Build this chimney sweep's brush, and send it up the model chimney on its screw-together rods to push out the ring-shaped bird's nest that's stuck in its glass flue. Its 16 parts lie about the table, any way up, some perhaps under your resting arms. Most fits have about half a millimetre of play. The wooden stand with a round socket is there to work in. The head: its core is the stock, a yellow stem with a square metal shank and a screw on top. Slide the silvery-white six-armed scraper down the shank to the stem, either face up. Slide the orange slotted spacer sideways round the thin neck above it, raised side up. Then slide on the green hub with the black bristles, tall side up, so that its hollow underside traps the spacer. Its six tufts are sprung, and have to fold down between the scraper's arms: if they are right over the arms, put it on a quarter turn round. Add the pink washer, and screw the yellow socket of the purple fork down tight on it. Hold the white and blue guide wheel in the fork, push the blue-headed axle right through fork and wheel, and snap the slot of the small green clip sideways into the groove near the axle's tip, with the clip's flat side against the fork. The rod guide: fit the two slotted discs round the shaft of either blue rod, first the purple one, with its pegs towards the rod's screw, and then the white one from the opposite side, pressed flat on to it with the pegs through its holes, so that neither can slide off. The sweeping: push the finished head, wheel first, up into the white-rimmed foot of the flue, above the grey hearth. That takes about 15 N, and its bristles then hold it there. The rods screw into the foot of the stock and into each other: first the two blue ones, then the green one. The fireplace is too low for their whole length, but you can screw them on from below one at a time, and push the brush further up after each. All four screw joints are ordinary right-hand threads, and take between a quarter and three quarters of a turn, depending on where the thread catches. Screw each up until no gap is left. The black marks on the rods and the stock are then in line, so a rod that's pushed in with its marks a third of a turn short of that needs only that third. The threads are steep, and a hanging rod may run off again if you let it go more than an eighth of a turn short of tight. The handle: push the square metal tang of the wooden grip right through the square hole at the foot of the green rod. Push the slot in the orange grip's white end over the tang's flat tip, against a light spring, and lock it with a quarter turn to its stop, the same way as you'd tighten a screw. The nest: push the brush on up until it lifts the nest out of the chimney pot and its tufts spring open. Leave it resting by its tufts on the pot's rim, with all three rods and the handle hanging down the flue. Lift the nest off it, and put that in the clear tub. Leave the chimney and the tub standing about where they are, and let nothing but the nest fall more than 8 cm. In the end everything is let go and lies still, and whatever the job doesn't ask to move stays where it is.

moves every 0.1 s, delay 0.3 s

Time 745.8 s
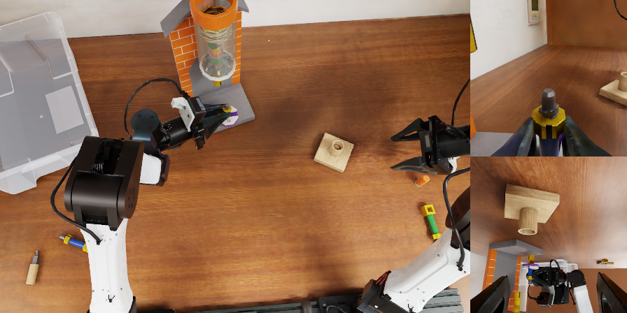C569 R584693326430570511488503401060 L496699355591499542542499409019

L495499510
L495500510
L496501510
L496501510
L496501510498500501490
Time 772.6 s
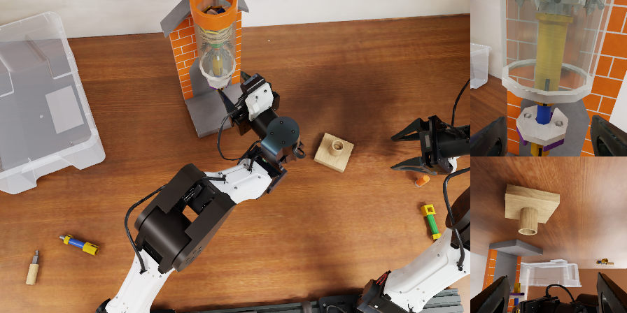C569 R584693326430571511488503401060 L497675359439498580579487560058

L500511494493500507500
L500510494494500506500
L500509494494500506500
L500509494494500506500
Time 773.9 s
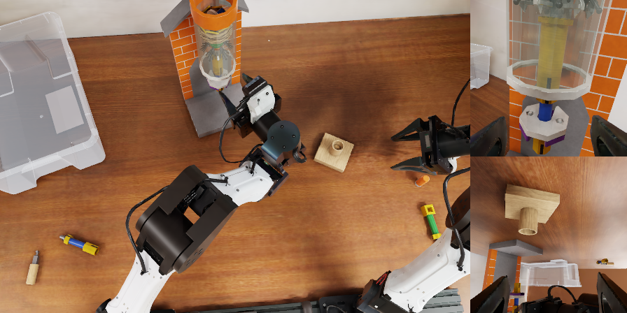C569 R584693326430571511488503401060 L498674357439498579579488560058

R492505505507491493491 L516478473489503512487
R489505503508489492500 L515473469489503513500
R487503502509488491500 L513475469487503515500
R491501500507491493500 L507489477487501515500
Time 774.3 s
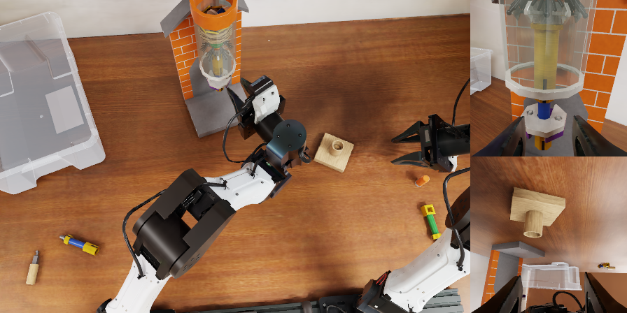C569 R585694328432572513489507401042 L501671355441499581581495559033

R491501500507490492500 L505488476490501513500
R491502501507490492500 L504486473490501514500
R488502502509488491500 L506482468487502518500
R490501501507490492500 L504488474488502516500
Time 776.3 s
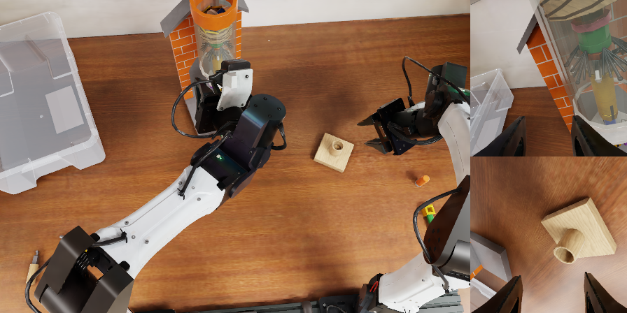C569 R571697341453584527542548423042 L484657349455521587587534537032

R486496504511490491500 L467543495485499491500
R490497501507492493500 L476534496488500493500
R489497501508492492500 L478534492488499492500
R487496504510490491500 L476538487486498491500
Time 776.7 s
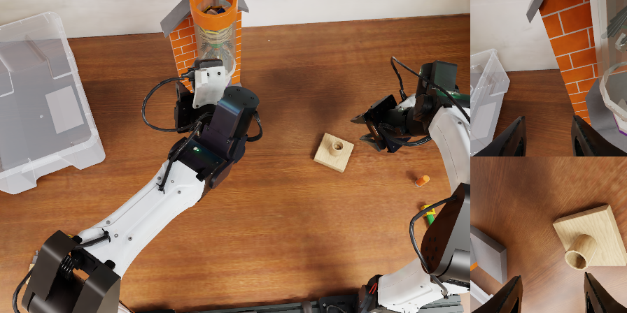C569 R568696344456584532551553432042 L474664350456532584589529535032

R485495504511490491500 L471540486485497490500
R484494504512489490500 L470541483485495488500
R482495504512489488500 L471542479484495487500
R484496503510490489500 L477538479486495489500
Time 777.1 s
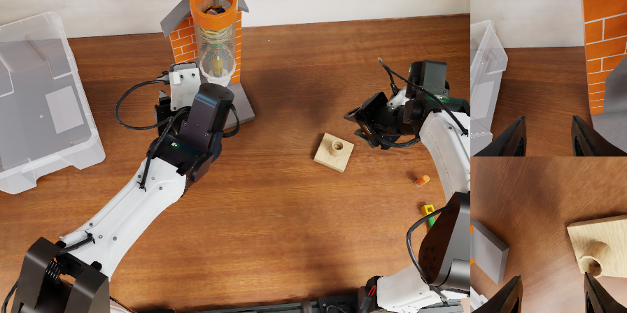C569 R564695346459583538559556442042 L465671349458545579591523535032

R481501503509490486500 L478537476486494487500
R478507504509491483500 L477539472485493486500
R481508502506493485500 L480534475486494489500
R480512501505494482500 L481534472486492488500
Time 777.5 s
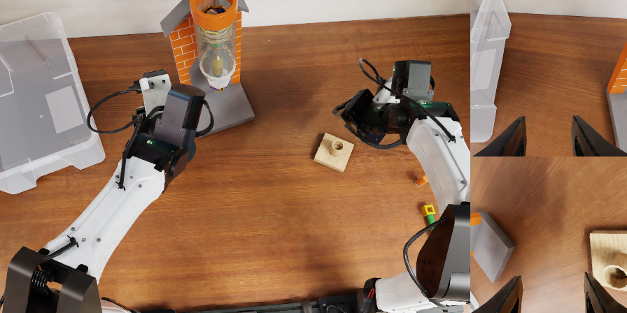C569 R558693349461581544569557456042 L456679345460559570591515539032

R478514503506494479500 L481536467484491486500
R483513501505495482500 L484531471487492489500
R482517500505496481500 L486530469487491488500
R479520501506497478500 L486532463485490486500
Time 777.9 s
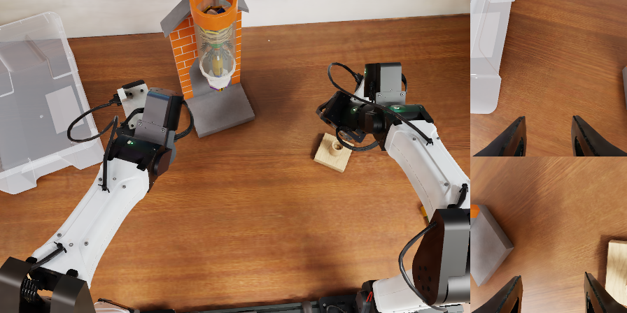C569 R549694351468581548580551468042 L449685339463571560589508546032

R470521498508496475500 L483533456483487484500
R468522496508496474500 L485532455484485483500
R471520493510497474500 L490529456485485482500
R473516493512498474500 L492528455484485482500
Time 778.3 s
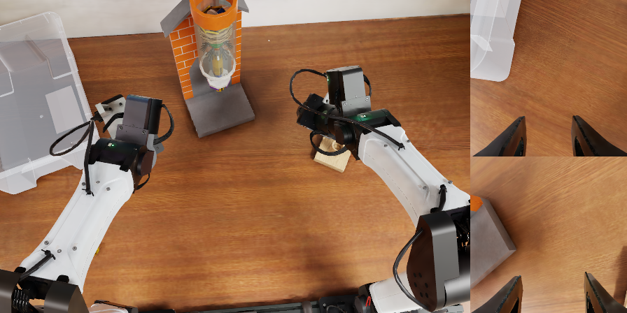C569 R539696352477581555590540479042 L443691331468582547583501555032

R486513494508500480500 L497523465487489487500
R487511492509501481500 L496521465488489488500
R482508491512501481500 L493521461486488488500
R483509490510500483500 L492520463487489490500
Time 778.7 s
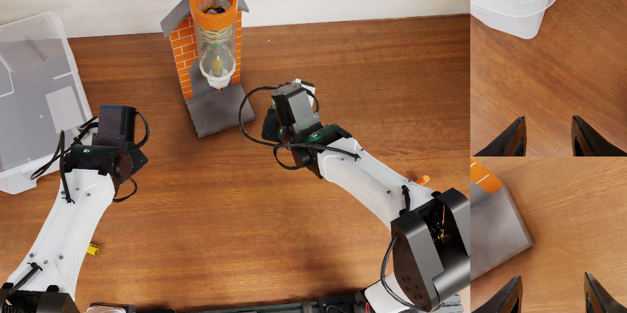C569 R524699350487576563597523492042 L438696320476591533573494568032

R486508493510500484500 L486517465488491491500
R489504500512502486500 L479516463487491492500
R487502502513502486500 L472516460486491493500
R484502504513501487500 L473515459487494493500
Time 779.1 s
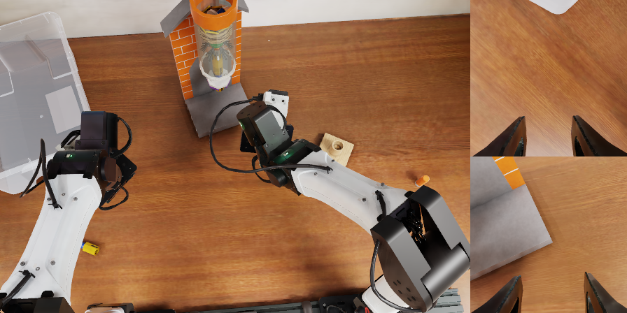C569 R514698348494569572599512497042 L435698312483596524562492578032

R485499508515502488500 L474515457487496493500
R486497511515502489500 L477514458488497492500
R485495509516503489500 L480513457488498491500
R482493508517504490500 L483513455489498490500
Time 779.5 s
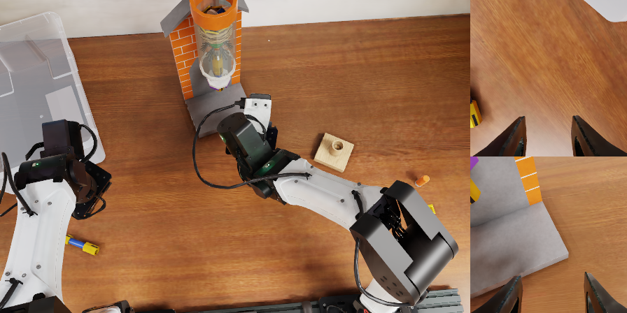C569 R507697350497557582600507499042 L424699303486598515549494587032

R484493506515504490500 L488512459491499491500
R483493503516506490500 L494522464492500491500
R482489502517507492500 L499530469492501491500
R486492500513507492500 L503530474493502492500
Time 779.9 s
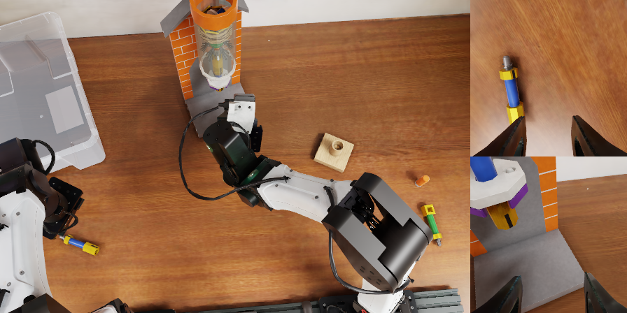C569 R499694353499539592600503500042 L412700291491599507539497592032

R489496496511508493500 L507530481493503493500
R490495495512509495500 L509531486493503494500
R490497494510508495500 L510529486493503494500
R492502494508509494500 L511524485492502493500
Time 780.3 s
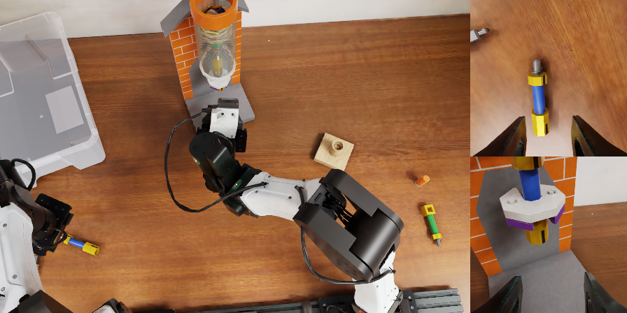C569 R494691354502524597600502497042 L409705286494600506537497593032

R494502497508509495500 L511518485493502494500
R497504501505508496500 L510516486493502494500
R499506503501506495500 L510515486493502494500
R500504506500504496500 L510514487493502494500
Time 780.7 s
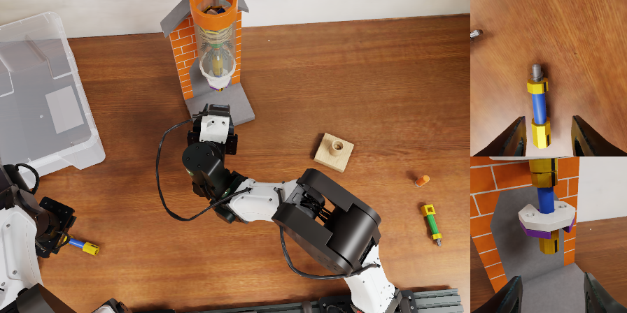C569 R490689353508511599600504492042 L409709286494600506537496593032

R500502508501503497500 L510514487493502494500
R499504508500502497500 L510514486493502494500
R501506508500502497500 L509514486493502494500
R501505507500502498500 L509514486493502494500
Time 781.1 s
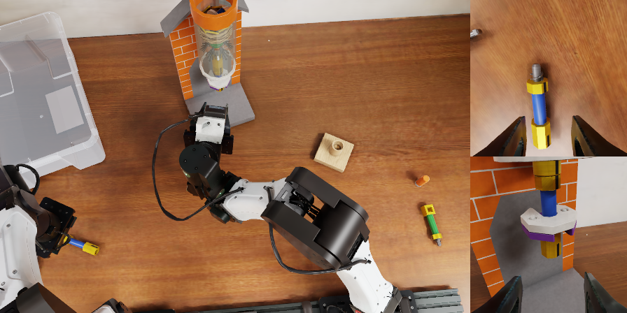C569 R490689354512508599599502488042 L409709286494600506538496593032

R501505505 L510514487493502494500
R499505504 L510514487493502494500
R499505504 L510514487493502494500
R499505504 L510514487493502494500
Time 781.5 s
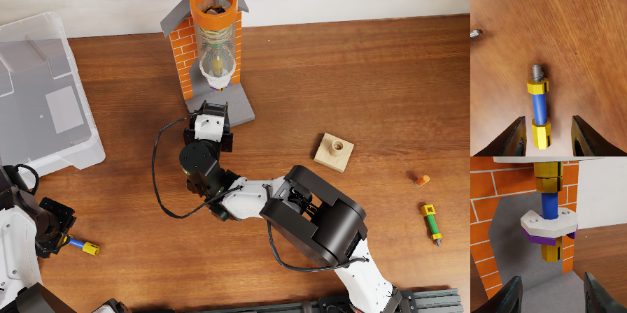C569 R490689355512507599599501488042 L409709286494600506537496593032

R499505504 L510514487493502494500
R499504504 L510515487493502494500
R501504503 L509512488494502495500
R501502501 L506507491496501497500
L504505493497501498500
L504505493497501498500
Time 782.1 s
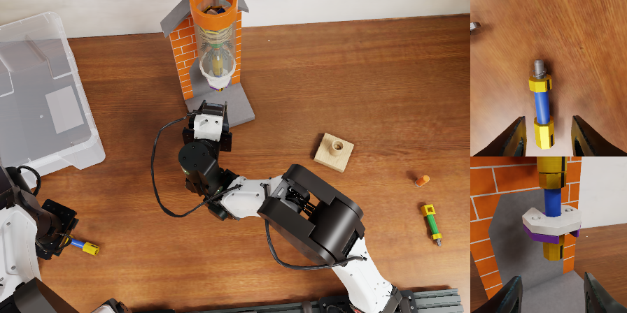C569 R489690355513507599599500487042 L410711285497600503538498592032

L505504493497501498500
L504504493497500498500
L504504493497500498500
L504504494497500498500
L504504494497500498500
L504504494497500498500
L504504494497500498500
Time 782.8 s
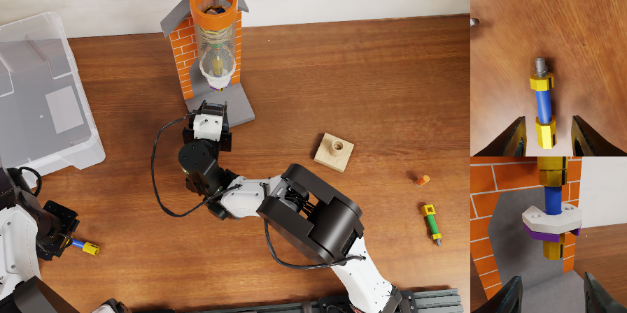C569 R489690356513507599599500487042 L411711285497600503539498592032

L504504494497500498500
L503504495497500498500
L502503496
L501502498
hold
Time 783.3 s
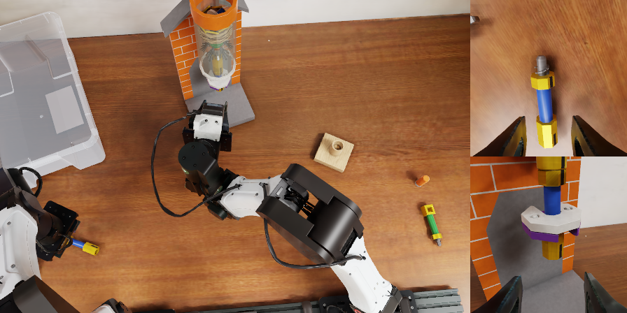C569 R489690356513507599599500487042 L411712284498600502539499592032

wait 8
R501500506
R502499512
R502499517
R501500517
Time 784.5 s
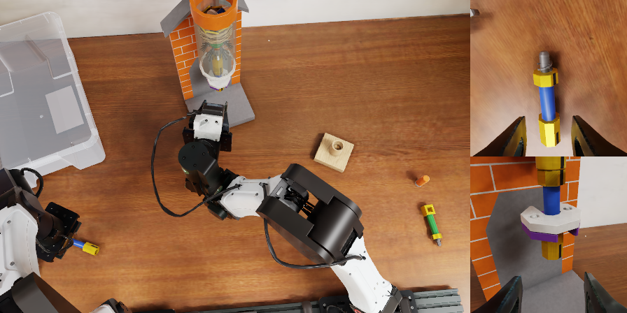C569 R490690356513507599599500487042 L411713283499600501539500592032

R498502511
R496503509499497498500
R495503509499497498500
R495503510499497498500
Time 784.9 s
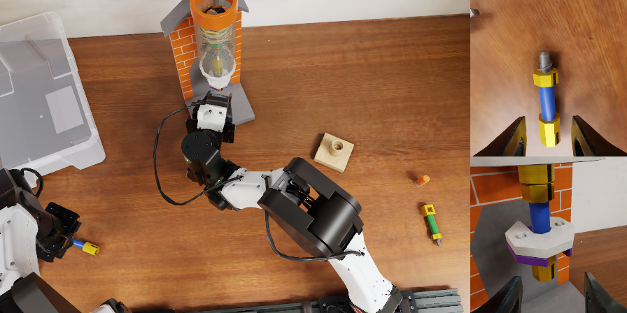C569 R492689361517506598599502483042 L411713283499600501539500592032

R496503508499497498500
R496503507499496498500
R495503507499496498500
R495503509499496499500
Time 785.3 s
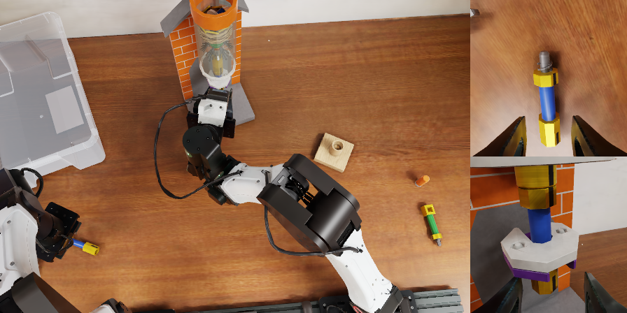C569 R492689364518505598598501482042 L411713283499600501539500592032

R495502507499497499500
R495502504499497499500
R495503502498497498500
R495503501498497498500
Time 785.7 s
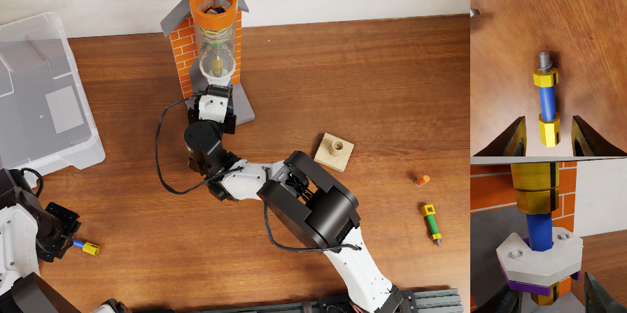C569 R493689366517505598598501483042 L411713283499600501539500592032

R495503501499497499500
R495502500499497499500
R495502500499497499500
R495502500499497499500
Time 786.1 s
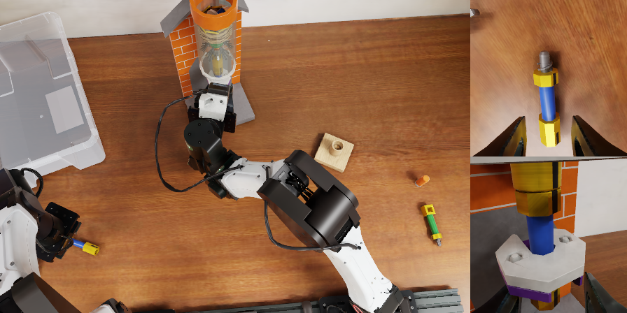C569 R493689367517505598598500483042 L411713283499600501539500592032

R495502500499497499500
R495502501499497499500
R495502500499497499500
R496502500499497499500
R496502500
R497502500
R497502500
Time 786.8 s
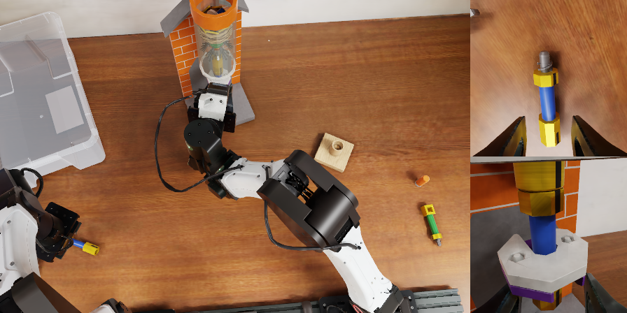C569 R492689367517505598599500483042 L411713283499600501539500592032

R497502500
R498502500
R497502500
R497502500
R498502500
R497502500
R498502500
R497503500
R496503500
R496504500
R496503500
R496502500
R497502500
R497502500
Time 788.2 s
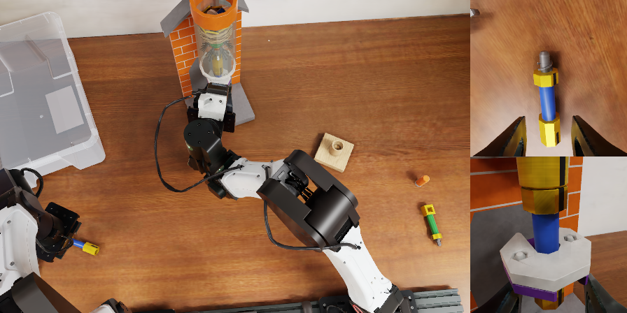C569 R492690367516506599599500484042 L411713283499600501539500592032

R496502500
R497502500
R497502500
R497502500
R497502500
R497502500
R497502500
R498501500
R498501500
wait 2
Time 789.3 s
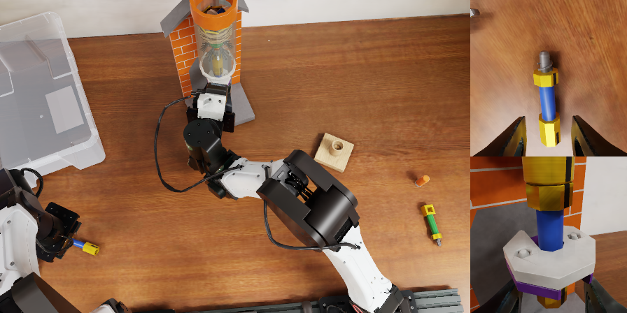C569 R491690367515506599599500485042 L411713283499600501539500592032

R499501500500500500468
R499500500500500500468
R499500499500500500486
R500500499500500500490
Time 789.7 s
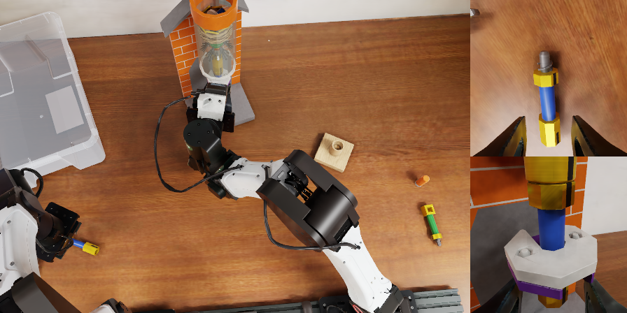C569 R491690367515506599599500485033 L411713283499600501539500592032

R500500499500500500490
R499500499500500500490
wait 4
R502493498500498501490
R504486497501496502490
R504487496501493501490
R504487496501490501490
R503488496501487501490
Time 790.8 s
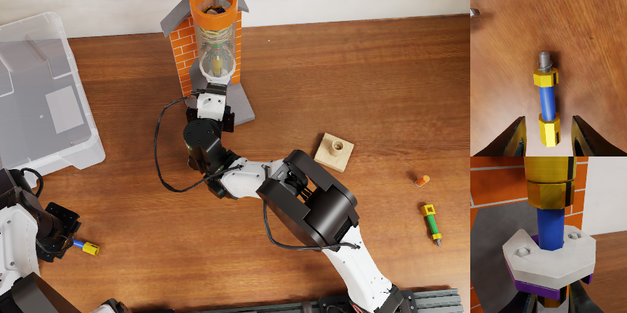C569 R491690367514506599599500486020 L411713283499600501539500592032

R503487497501486501490
R503488496501485501490
R502488496501485501490
R502488496500485501490
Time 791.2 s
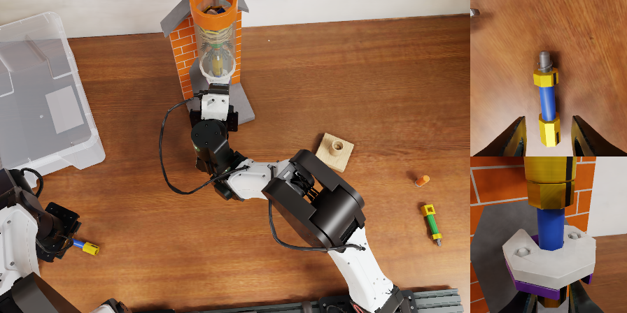C569 R491690367505507600600499495020 L411713283499600501539500592032

R502488496500484502490
R501488496501484502490
R501488496501483502490
R501488497501483502490
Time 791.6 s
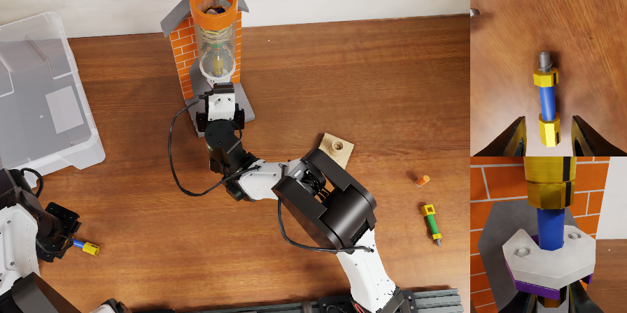C569 R491690367492508599600498509020 L411713283499600501539500592032

R500488496501483502490
R500487496502483502490
R500487495502483502490
R499486494502482501490
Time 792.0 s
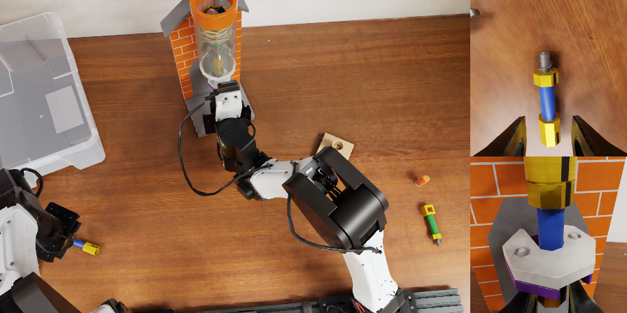C569 R492691367477509597597498523020 L411713283499600501539500592032

R499486493502482501490
R498485493502482502490
R498484493502482502490
R496483495503482502490
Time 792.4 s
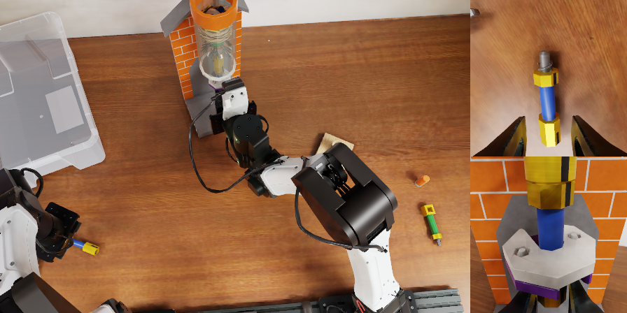C569 R492691367463510593593498537020 L411713283499600501539500592032

R495482496503482502490
R496485496503485502490
R496488495502487502490
R497491496501489501490
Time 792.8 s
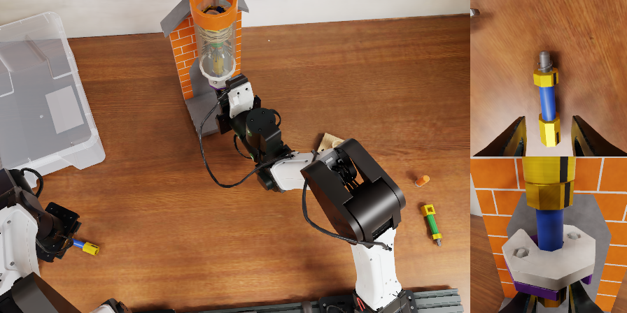C569 R491691368449510586586499551020 L411713283499600501539500592032

R497494496501490501490
R498494497501493501490
R498493497501491501490
R498493497501489501490
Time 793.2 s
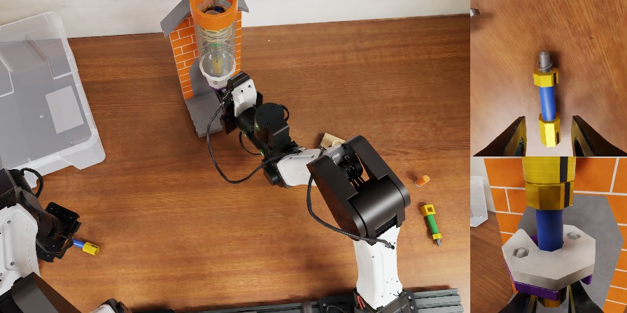C569 R491691368440510579580499561020 L411713283499600501539500592032

R498493498501489501490
R497493498501491501490
R497492498501493502490
R497492498501495502490
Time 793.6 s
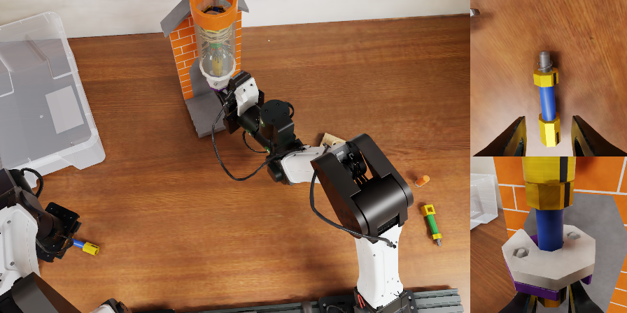C569 R491691367434511574575499566020 L411713283499600501539500592032

R497492498501496502490
R497492498501497502490
R497492499501498502490
R497492499501498502490
